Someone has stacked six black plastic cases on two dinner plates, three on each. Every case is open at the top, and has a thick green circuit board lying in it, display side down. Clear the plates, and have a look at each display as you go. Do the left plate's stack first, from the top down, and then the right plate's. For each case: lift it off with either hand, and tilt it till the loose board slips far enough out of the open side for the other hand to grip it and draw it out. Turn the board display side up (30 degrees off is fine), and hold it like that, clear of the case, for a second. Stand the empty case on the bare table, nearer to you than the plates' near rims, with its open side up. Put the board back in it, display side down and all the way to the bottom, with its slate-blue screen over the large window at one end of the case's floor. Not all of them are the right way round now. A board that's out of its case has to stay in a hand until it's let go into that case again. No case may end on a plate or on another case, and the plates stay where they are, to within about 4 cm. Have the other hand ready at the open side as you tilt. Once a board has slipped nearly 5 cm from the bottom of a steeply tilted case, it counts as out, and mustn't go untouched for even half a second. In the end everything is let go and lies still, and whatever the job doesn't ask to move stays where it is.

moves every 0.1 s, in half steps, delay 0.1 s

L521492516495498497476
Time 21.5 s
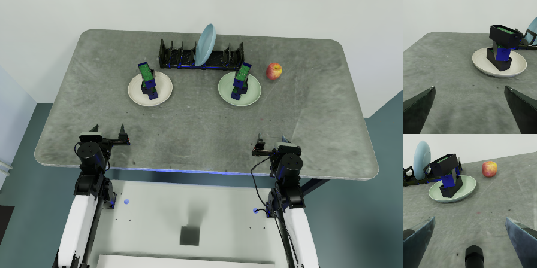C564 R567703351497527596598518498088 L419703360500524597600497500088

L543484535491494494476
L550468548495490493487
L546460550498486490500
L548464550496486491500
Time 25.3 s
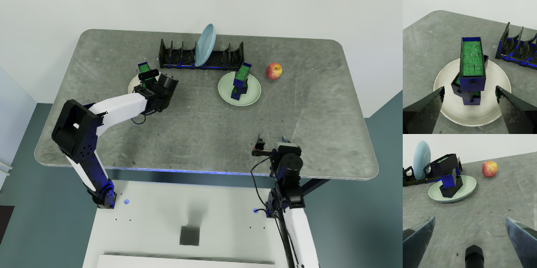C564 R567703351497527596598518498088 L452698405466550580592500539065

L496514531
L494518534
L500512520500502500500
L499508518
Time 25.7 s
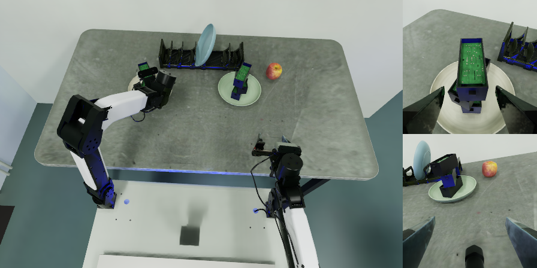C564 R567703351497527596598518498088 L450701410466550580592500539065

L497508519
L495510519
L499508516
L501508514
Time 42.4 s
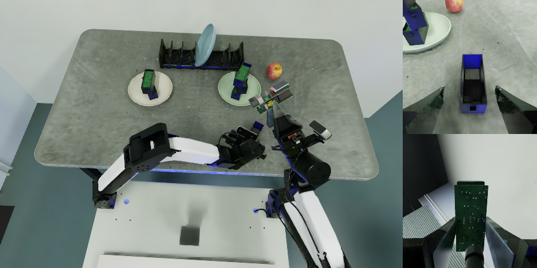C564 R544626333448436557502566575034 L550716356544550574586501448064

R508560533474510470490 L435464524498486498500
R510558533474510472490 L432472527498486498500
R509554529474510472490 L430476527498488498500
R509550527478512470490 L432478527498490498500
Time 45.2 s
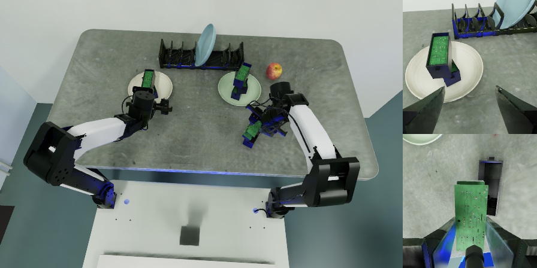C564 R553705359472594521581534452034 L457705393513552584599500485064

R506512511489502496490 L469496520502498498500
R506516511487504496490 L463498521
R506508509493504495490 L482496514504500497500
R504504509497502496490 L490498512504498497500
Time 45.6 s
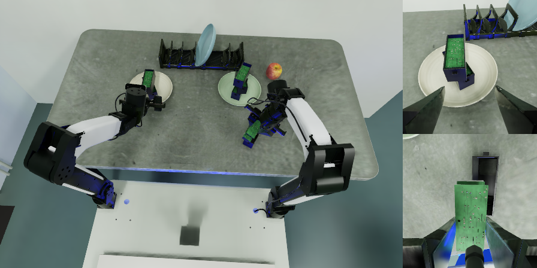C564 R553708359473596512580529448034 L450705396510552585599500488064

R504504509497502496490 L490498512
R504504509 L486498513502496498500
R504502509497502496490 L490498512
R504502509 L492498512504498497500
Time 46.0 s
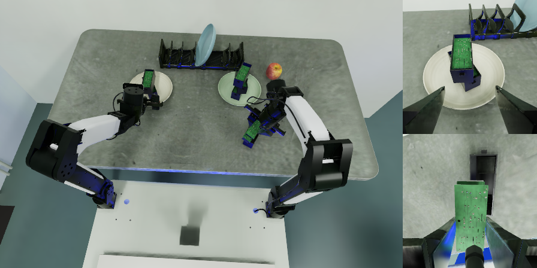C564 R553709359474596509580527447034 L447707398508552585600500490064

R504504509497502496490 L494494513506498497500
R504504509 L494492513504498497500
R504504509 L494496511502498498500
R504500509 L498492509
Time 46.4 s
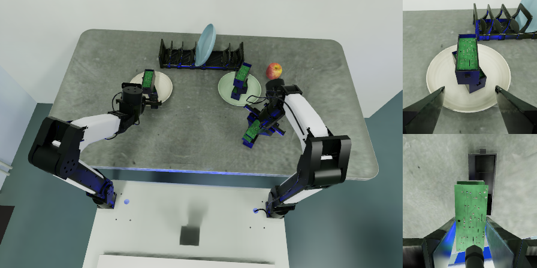C564 R553710359474596506580525446034 L445707400506551586600500493064

R504500509 L501492504
R504500509 L503490504
R504500509 L505490503
R504500509 L505490503
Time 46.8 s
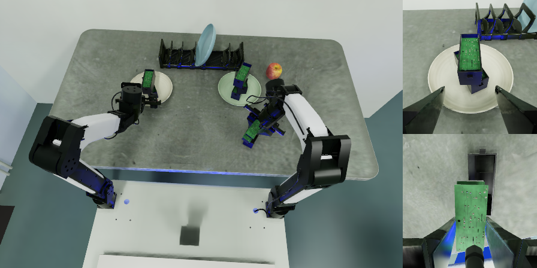C564 R553710359474596506580525445034 L445708400505552585600500493064

R503498506 L505490503
L502490502
L502492502
L502496502
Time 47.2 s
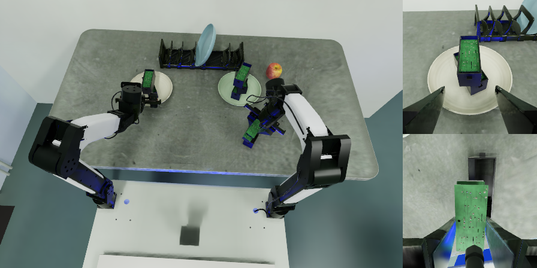C564 R553710360475597507580525445034 L445707401506551586600500493064

hold
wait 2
R512512512500498502490 L500508512
R525526524 L500514524
R522528520 L502518530
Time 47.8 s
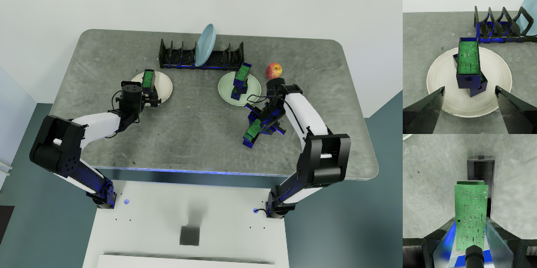C564 R555711361475597507580524445034 L445707402506551586600499493064

R510520510 L502516532
R503514506 L502516532
R503518504 L500518533
R503514506 L501516526
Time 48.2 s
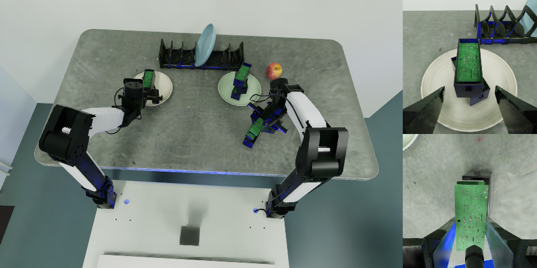C564 R558714364475597508580525445034 L446711408506551586600499493064

R503508507 L500514522
R505506505502498500490 L500510520
R505506503507498497490 L499512516
R506508497513498493490 L501510514
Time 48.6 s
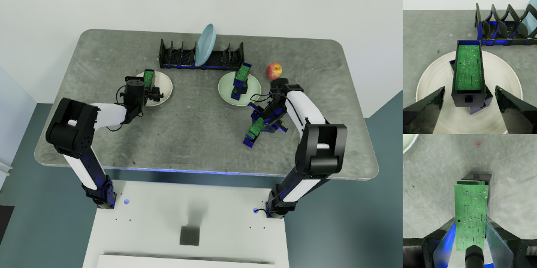C564 R558716366475597509580525446034 L446713413506550586600499493064

R505510493515498491490 L500508512
R507508495509498492490 L500506508
R509506494503500493490 L499508506
R509506492496500489490 L499508506
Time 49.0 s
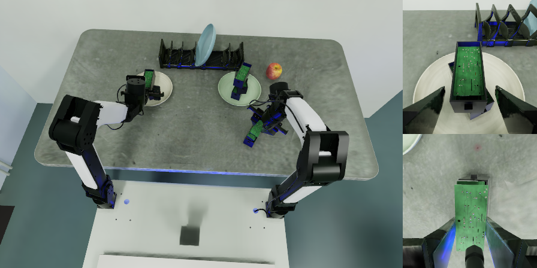C564 R559717365479597515582525448034 L446714415506550586600499493064

R507508493491500483490 L499506506
R503512495486500478490 L499504506
R501514496481500475490 L499504504
R503516495483502477490 L498506502
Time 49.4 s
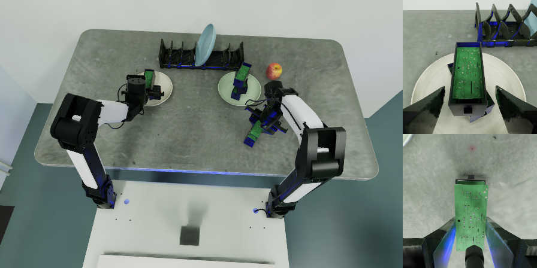C564 R560718365490599510584514448034 L446715416507550586600499493064

R503518495486502478490 L498506500
R505514495489502486490 L498504500
R505512495495502493490
R505512495
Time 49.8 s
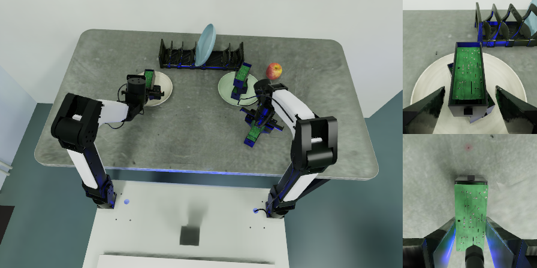C564 R559720365500600503585502448034 L446715416506550586600499493064

R505510493
R505508493
R505506493
R505506493
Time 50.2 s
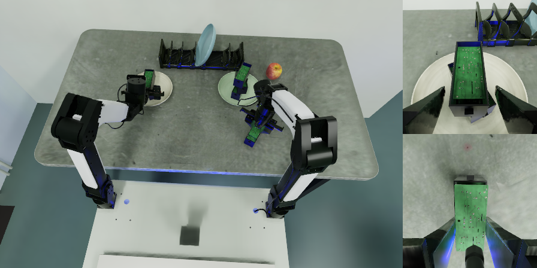C564 R559721365500600503585502447034 L446715416506551586600499493064

R505506493
R505506493
R503504495
R502504498
R502502498
hold
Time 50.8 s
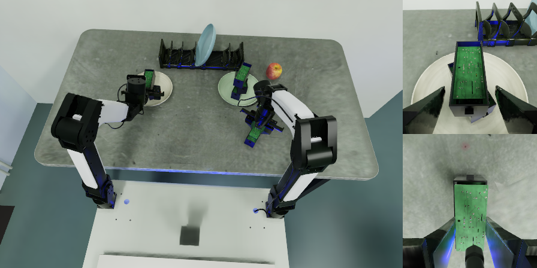C564 R559721365501600502585501447034 L446715416506551586600499493064

hold
hold
R500500500500500498525 L500500500500502500460
R500500500500500498525 L500500498500502500460
R500500500500500500521 L500500500500500500460
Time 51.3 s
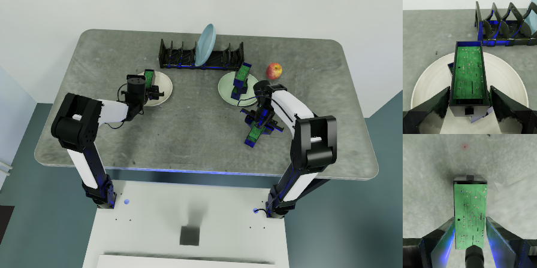C564 R560721365502600502585500447046 L446715416507551586600500492045

L500500500500500500460
L500500498500500500460
L502500498500500500460
hold
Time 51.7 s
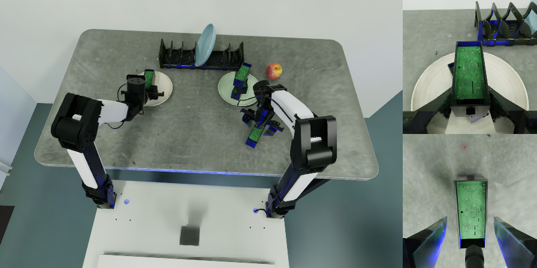C564 R560721365502600503585500447058 L446715416507551586600500492040

R500472500 L502472500
R500442498 L502442500
R494434501516498501500 L504432501512512508490
R490442502531496500500 L507436503521522516490
R480452502539496501500 L513450495525528526490
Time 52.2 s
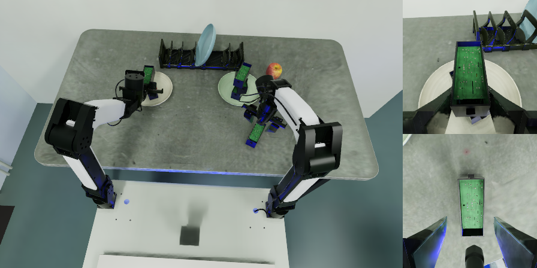C564 R559712364501600508585503447058 L447708415509549586599503488040

R475454509543496502500 L519448490528528527490
R466452513544498506500 L528444487531526527490
R460452514544498508500 L534442484533526526490
R452452515545500510500 L539444478533526526490
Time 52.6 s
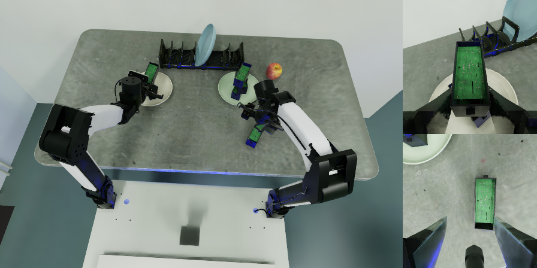C564 R554704364498595532586518453058 L450701412517540590594522473040

R446452516545500512500 L540444476533524526490
R442452517543500514500 L547446471535524526490
R440452515544500516500 L549446466537522526490
R438452516542500519500 L550446464537520526490
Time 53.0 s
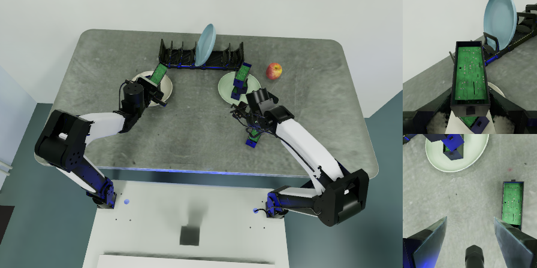C564 R543697365490583555586535462058 L459695406527528592582543463040

R436452516541502521500 L550444464539516525490
R436450516539502523500 L550446462539514525490
R436450516539502523500 L550446460539514525490
R436450516537500526500 L550444460541512525490
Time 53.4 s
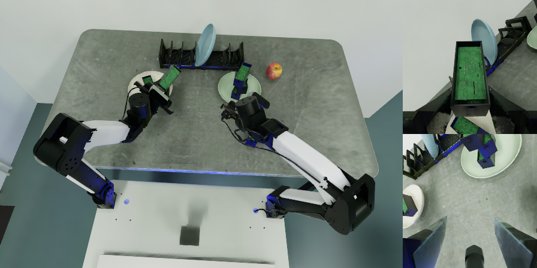C564 R531690366481567571581552473058 L469688398535514592568564464040

R436450516538500528500 L550446460541512523490
R436446514538498531500 L548446461541510523490
R436446514536498532500 L546450461541508523490
R440446515535498534500 L542450464543506521490
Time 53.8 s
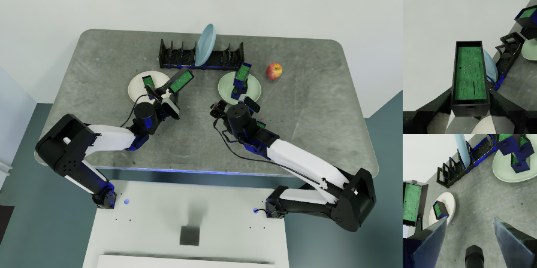C564 R519684368470547583572568487058 L480681390543500590553581475040

R444446515535498536500 L536448467544506520490
R448446514533496536500 L531446470544504518490
R451446511531496537500 L525444473544504518490
R459444512530494539500 L517444481544502518490
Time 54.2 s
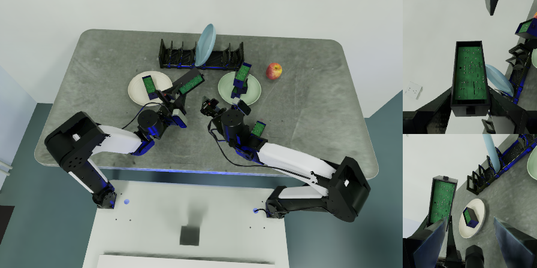C564 R508677370461525589557582503058 L488674384549485586539592494040

R467446510530494539500 L512444488546500518490
R477454506525492534500 L507458493530500509490
R484462503517492527500 L501472496516500501490
R490468502514494522500 L498482498507500497490
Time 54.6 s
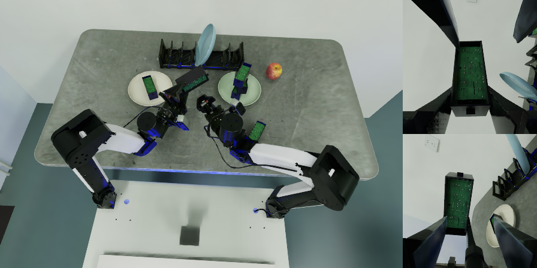C564 R503671373456503590539591516058 L490668381552473581528595513040

R492472501514494520500 L498484500505500495490
R494478501511494516500 L498486500
R496482499508496511500 L498486500
R495488497505496505500 L498490500
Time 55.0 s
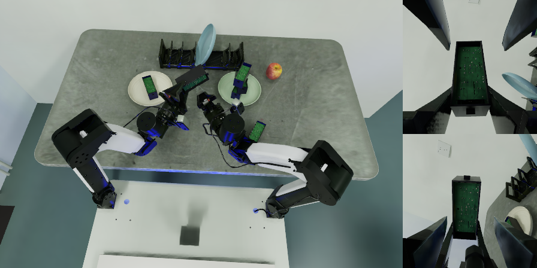C564 R502668374454494589530593522058 L490667381552472580529595515040

R497492496 L498494500
R497494494
R497494496
R497494496
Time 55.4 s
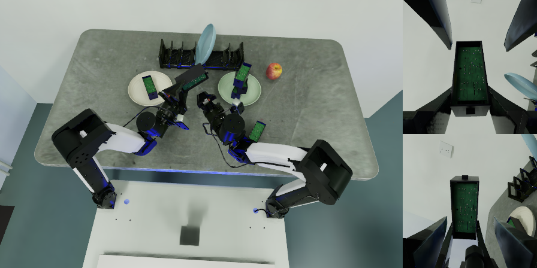C564 R502668374454493588529593523058 L490667381552470580530594516040

R497494496
R500496498
hold
hold
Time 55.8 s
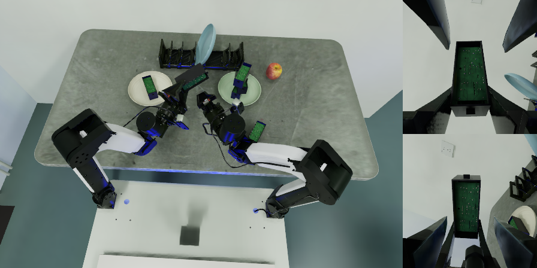C564 R501667373453492588528593524058 L490666381552470580530594516040

R495498507
R490496514
R489496516
R492494512
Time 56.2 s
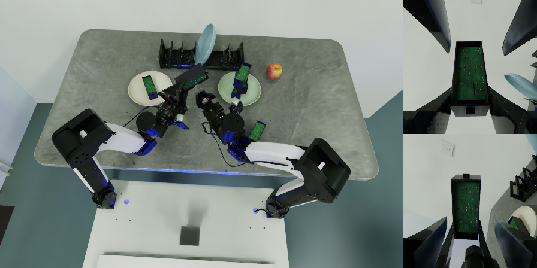C564 R501667374453492588528593524058 L490666381552470580530594516040

R494496511 L500500500512492520490
R492494514 L500500500523486538490
R490496514 L500500500532480551490
R488496514 L500502500533478555490
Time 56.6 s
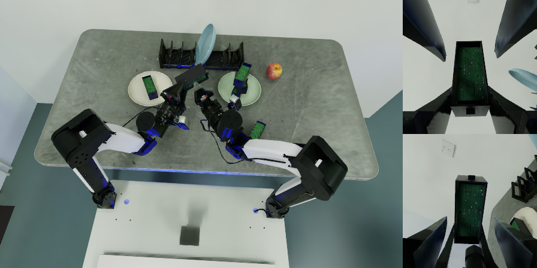C564 R499666376453491588528593524058 L490666381552470580516595525040

R492498510 L500502500546472573490
R497500505 L500504500558464593490
L500504500541474568490
R499502504 L502504500518488533490
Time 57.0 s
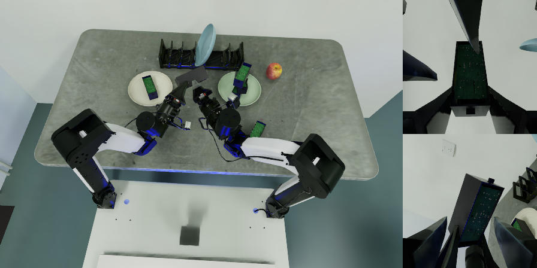C564 R498666378453491588527593524058 L490666381551470580471582549040

L502506500504496511490
L502506500
L502506500475514466490
L502506500452530428490
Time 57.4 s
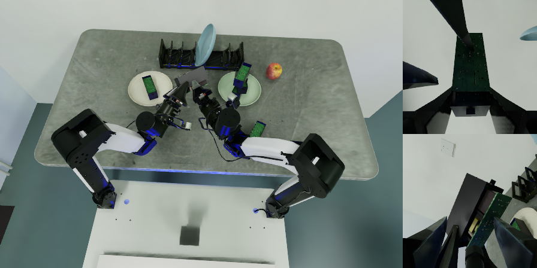C564 R498667378453492588528593524058 L490666381551470581465579551040

L504504497437540404490
L506502497434544396490
L507502495456530431490
L506502497480514469490
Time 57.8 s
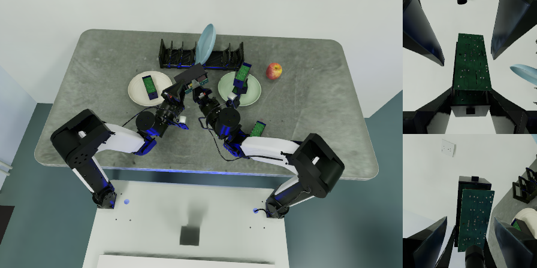C564 R498666378453491588528593524058 L490666381551470581521595522040

L502502500494504491490
hold
hold
hold
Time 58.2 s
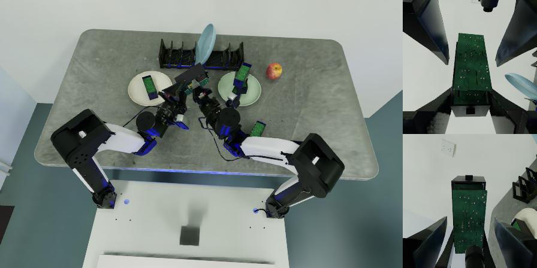C564 R498666378453491588528593524058 L490666381552470580529594516040

hold
R500500500500502500460
R500500500500502500460
R500500500500502500460
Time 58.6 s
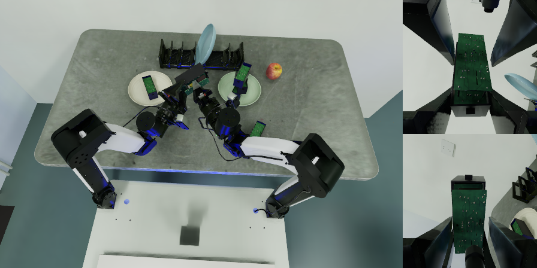C564 R498666378453491588528593524040 L490666381552470580530594515040

R500502500500500498466
R502502500500500498466
R500502498500500498466
R506502489
R512502475
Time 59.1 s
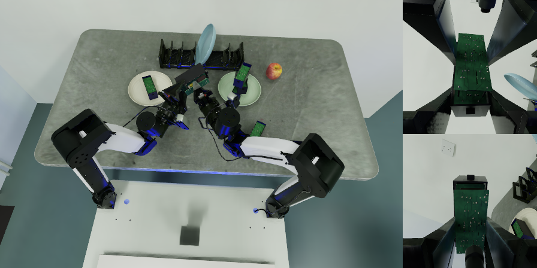C564 R498666378453491588528593524035 L490666381552470580530594515040

R522504457
R527504446
R523478451505498507490
R521448459513496516490 L500506500
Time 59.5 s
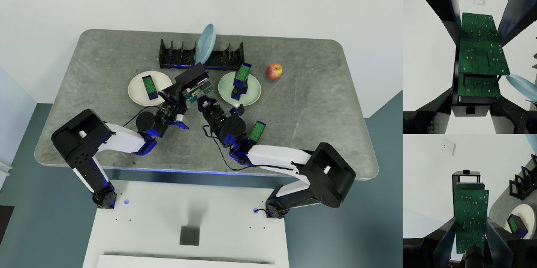C564 R502667370452493588529593524035 L490665381552469580531594516040

R520424466521494523490 L521522492483504497490
R518418468523492524490 L541538482470510489490
R518418466524490522490 L554546476463512485490
R518420464524490522490 L553548478462510483490
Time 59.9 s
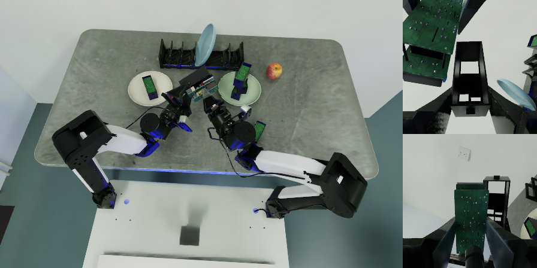C564 R505658365452482586520593531035 L494668379553473580535594508040

R519422462524490522490 L551550478460510483490
R521422459524490522490 L549550479460508483490
R522422457524488522490 L549550479458508483490
R524424457524488522490 L547552479459506485490
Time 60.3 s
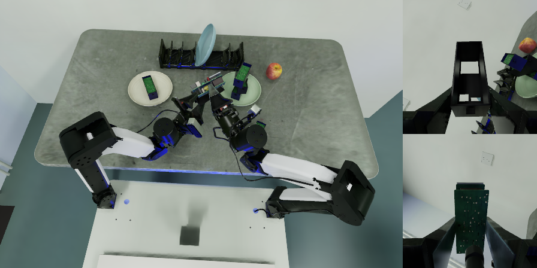C564 R509644359451463579506589545035 L505676374557487581546587481040

R526428454526488520490 L547552479459504485490
R530430452526490520490 L547554479458504483490
R532432451526490520490 L543554480458502483490
R531434449526490520490 L541554480458500483490
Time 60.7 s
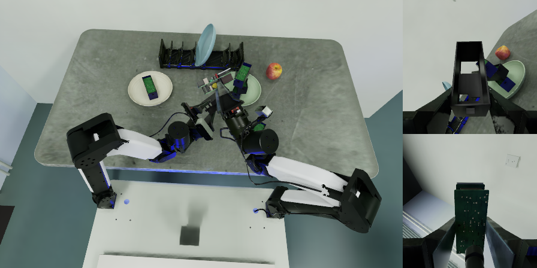C564 R513632352453448571494582557035 L514684370559501581554573459040

R533438447526490518490 L541552480459498485490
R534440445528492517490 L539554480459496485490
R536442442528492517490 L535556481459494485490
R536446442527492515490 L535556479459494485490
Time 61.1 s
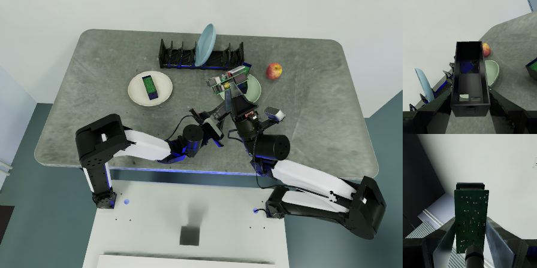C564 R519622344457433561483572567035 L521693367558515580562555444040

R538448440527492515490 L533556482459492487490
R538452440527492515490 L531556482461490487490
R539456438527492515490 L525560483461488487490
R539458438529492513490 L523560483461486487490
